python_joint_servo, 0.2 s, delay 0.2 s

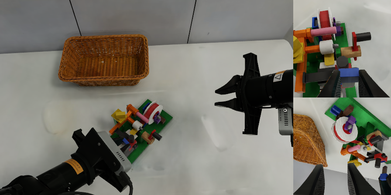R joints 5 65 -51 34 58 85, 254 -177 237, 37 49 -79, -93 18 -32, 22. L joints -55 69 -16 -25 -15 21, 192 58 154, 55 -62 -55, -77 -64 -4, 17. Camera -1 15 684, 52 -4 -85, -9 -100 0
right.servo_j([0.080, 1.132, -0.884, 0.599, 1.019, 1.481])
right.gripper.move(0.022)
left.servo_j([-0.967, 1.211, -0.286, -0.429, -0.264, 0.364])
left.gripper.move(0.017)

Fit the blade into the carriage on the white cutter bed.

left.servo_j([-1.004, 1.287, -0.247, -0.433, -0.450, 0.259])
left.gripper.move(0.000)
